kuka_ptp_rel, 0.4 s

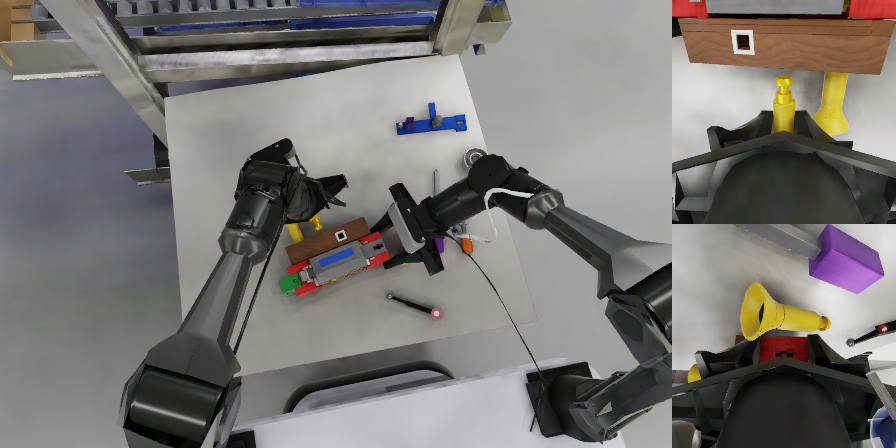R joints 16 113 -70 55 60 -115, 307 -35 22, -15 70 -70, -98 -19 1, 50. L joints -26 115 -93 -8 60 -36, 393 80 42, 15 -20 -97, -20 95 -23, 17. Camera 161 84 750, 27 -6 -96, -19 -98 1

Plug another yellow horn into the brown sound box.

R: GRIP(7.7)
L: PTP_REL {A1 0.11, A2 0.29, A3 -0.28, A4 -0.20, A5 0.47, A6 0.14}
L: GRIP(0.0)
